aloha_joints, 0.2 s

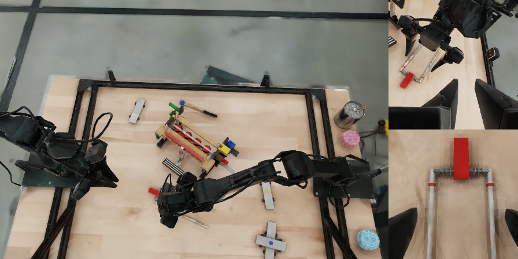R joints 14 142 112 -35 18 34, -88 97 25, 20 46 -87, 92 -39 0, 78. L joints -21 35 40 -42 1 -33, -94 244 245, -32 -75 -58, -89 3 46, 15. Camera -305 29 1070, 42 0 -91, 3 -100 2
[-0.362, 0.602, 0.705, -0.728, 0.018, -0.574, 0.19, 0.252, 2.475, 1.955, -0.618, 0.322, 0.590, 0.98]

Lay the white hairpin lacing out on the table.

[-0.348, 0.616, 0.706, -0.728, 0.031, -0.565, 0.18, 0.242, 2.518, 1.991, -0.611, 0.319, 0.578, 0.98]
